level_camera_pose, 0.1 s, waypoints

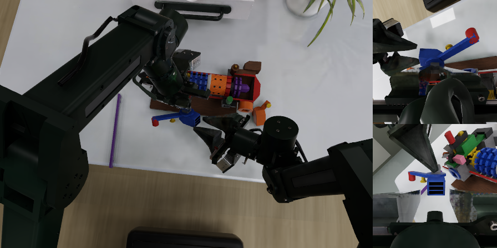R 38 610 149, -83 33 44, 55 54 64, 43. L -4 596 189, 34 90 -26, -83 42 38, 16. Camera 773, 0 97 24, 100 0 0
R510652287417533544555554564043 L499649297534590474417542538016

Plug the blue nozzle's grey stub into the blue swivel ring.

R503655292417533544555554564043 L499649297534590473417542537000
